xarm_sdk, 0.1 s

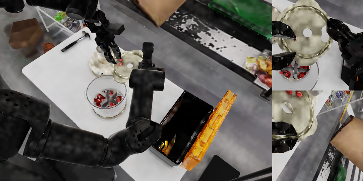R 618 -140 218, 61 46 -65, 59 -81 -2, 6. L 510 -21 256, 5 -38 -93, -98 -21 3, 34. Camera 68 -534 1024, 40 34 -85, 65 -76 0
right.set_servo_cartesian([617.7, -140.2, 217.6, -178.5, -49.8, 34.8])
right.set_gripper_position(49)
left.set_servo_cartesian([510.3, -20.7, 256.0, 178.1, -22.2, -77.2])
left.set_gripper_position(280)

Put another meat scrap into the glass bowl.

right.set_servo_cartesian([617.5, -140.1, 217.4, -178.5, -49.8, 34.7])
right.set_gripper_position(0)
left.set_servo_cartesian([538.9, 8.8, 262.6, 179.8, -19.2, -86.1])
left.set_gripper_position(291)
